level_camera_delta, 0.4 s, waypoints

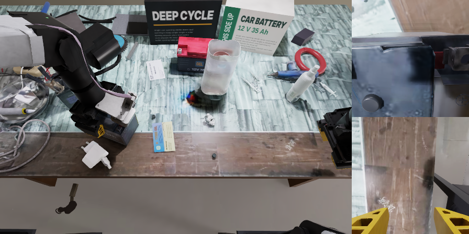R 343 416 153, 25 97 0, 4 -1 -100, 43. L -177 454 249, 12 99 -10, -38 -4 -92, 71. Camera 511, 0 87 49, 100 1 0

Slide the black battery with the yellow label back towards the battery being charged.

R500500500500500500501 L506499509502500498489
